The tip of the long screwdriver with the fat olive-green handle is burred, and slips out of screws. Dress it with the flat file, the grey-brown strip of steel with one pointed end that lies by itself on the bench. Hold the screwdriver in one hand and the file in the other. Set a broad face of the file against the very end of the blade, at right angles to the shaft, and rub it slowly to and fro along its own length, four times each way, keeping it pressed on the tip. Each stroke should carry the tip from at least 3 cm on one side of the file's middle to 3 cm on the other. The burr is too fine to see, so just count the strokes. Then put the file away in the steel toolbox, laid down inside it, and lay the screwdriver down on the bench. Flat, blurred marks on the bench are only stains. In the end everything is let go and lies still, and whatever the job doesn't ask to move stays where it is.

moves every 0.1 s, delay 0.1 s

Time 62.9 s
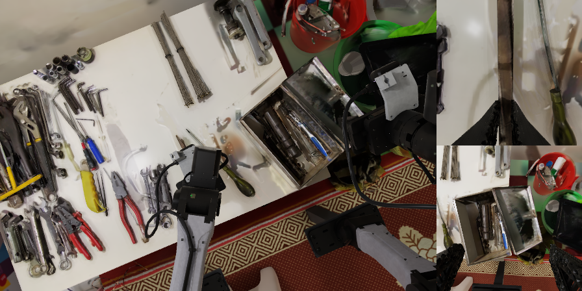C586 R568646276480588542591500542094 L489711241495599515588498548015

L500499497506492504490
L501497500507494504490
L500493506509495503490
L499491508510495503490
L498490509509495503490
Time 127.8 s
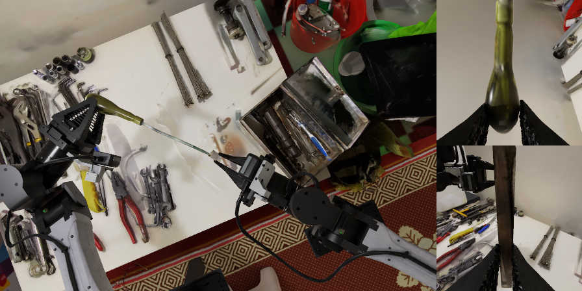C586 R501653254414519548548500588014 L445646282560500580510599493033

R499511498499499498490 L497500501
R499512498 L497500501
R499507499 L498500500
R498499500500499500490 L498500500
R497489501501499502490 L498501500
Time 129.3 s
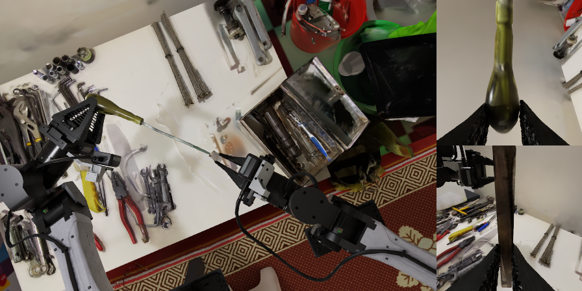C586 R501654254414519548548500587014 L445646282560500580510599493033

R499501499 L498501500
hold
hold
hold
R499501499
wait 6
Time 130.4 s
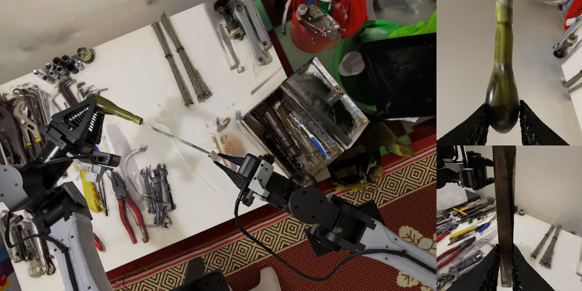C586 R501654254414519547548500588014 L445646282560500580510599493033

hold
R500501501
R499501501
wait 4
R498484501501501502490
R496467502503501504490
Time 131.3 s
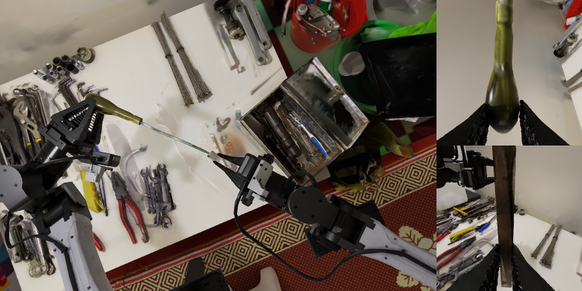C586 R500654254414519547548500588014 L444646282559500580510599493033

R497459503503501505490
R500462503503501505490
R502475502501501502490
R502483501501501501490 L503500500
R502482500 L503500500
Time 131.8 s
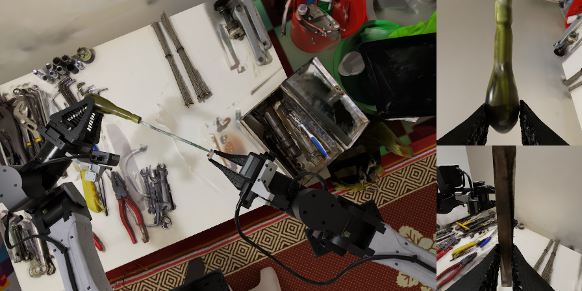C586 R498640255413510547548500588014 L444646282558500581510599493033

R502480500501501502490 L503500500
R502478500502501503490 L503500500
R502478500502501503490 L503500500
R503477501502501503490 L503500500
R503474501502501504490 L502500500
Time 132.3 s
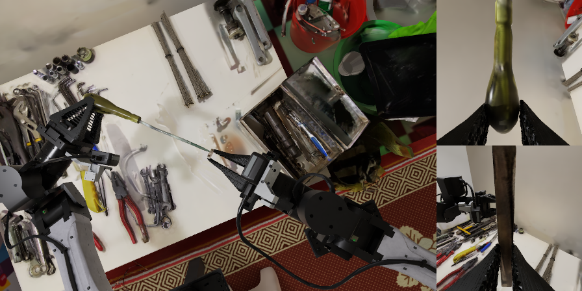C586 R498632255412508547548500588014 L444646282558500581511599492033

R503484501502501503490 L503500500
R502494500 L503500499
R501500501501501501490 L503500500
R501503501 L503500500
R501506501500501500490 L502500500
R501508501 L502500499
R501508501 L502500499
R502508502 L502500499
R502507502 L502500499
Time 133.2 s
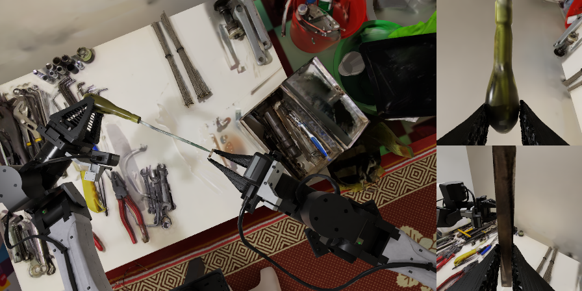C586 R499629255412507547547501588014 L444646282558500581511599493033

R502507502 L502500500
R501506501 L502500500
R501507501 L502500500
R501505501 L502500500
R501503501 L502500500
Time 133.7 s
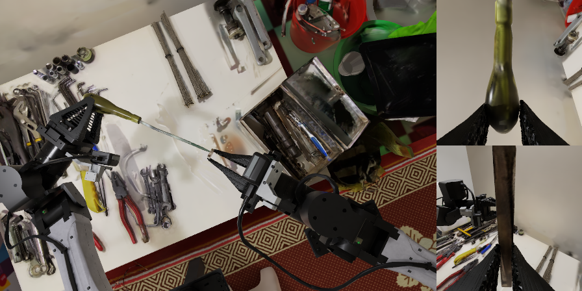C586 R499630255412508547548501588014 L444646282558500581509599494033

R501503501 L502500500
R501502501 L502500500
R501501501 L502500500
R502500501 L502500500
R502500501 L502500500
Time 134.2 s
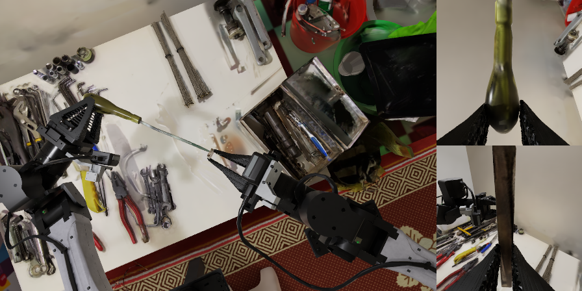C586 R499631255412508547548501588014 L444646282558500581508600495033

L502500500
L502500500
R501500501 L502500500
R501515502500501498490 L502500500
R502530502498501496490
R501530502498501495490
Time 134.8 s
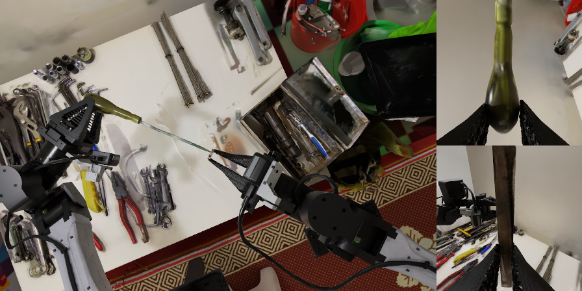C586 R499632254412507547548500588014 L444646282558500581508600495033

R501533502497501494490 L501500500498501497490
R501531502497501494490 L501500501497500497490
R501535502497501493490 L500500501497500496490
R501538501496501492490 L500500501497500496490
R502536501496501493490 L500500501496500495490
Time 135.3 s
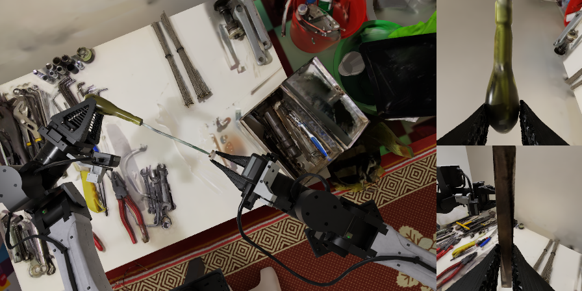C586 R499641254413511547548500588014 L444646282560500580506600496033

R502535501496501493490 L499500501497499496490
R502536501496501492490 L499500502497499496490
R503535500496501492490 L499500502498499497490
R502529500497501493490 L498500502
R502529500497501493490 L498500502
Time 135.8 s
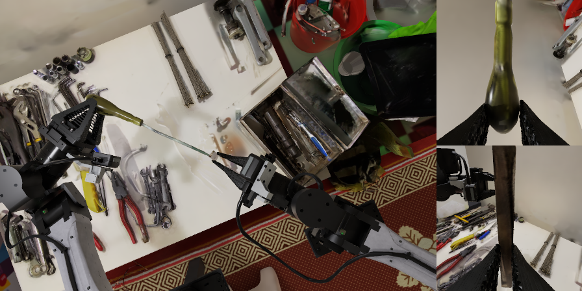C586 R500647254413514547548500588014 L445646281560500580509599493033

R503527501497501493490 L497500502
R503527501496501493490 L497500502
R502525501496501493490 L496500502
R501516501497500494490 L496500502
R500509501498501495490 L496500502
